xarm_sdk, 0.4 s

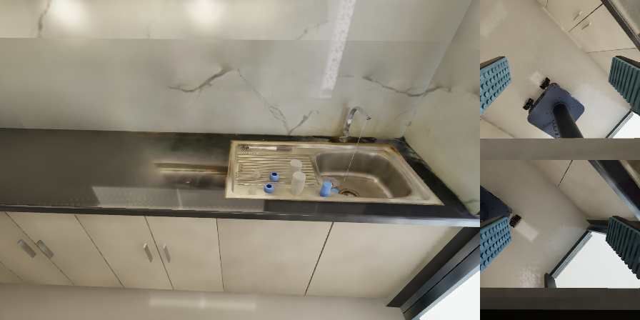R 346 -495 404, 29 3 -96, 61 -77 17, 84. L 349 502 399, 28 0 -96, 64 -75 18, 84. Base. Head 0 37. Camera 103 2 724, 80 0 -61, 0 -100 0
right.set_servo_cartesian([345.8, -495.0, 403.5, 170.2, -13.9, 40.7])
right.set_gripper_position(850)
left.set_servo_cartesian([348.5, 501.9, 399.1, 169.1, -12.3, 42.6])
left.set_gripper_position(850)
base.move(0.0, 0.0, 0.0)
head.move(0.0, 37.4)

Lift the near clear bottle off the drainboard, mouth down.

right.set_servo_cartesian([345.9, -494.9, 403.5, 170.2, -13.9, 40.7])
left.set_servo_cartesian([348.7, 502.0, 399.2, 169.2, -12.3, 42.6])
base.move(19.6, 5.4, 0.0)
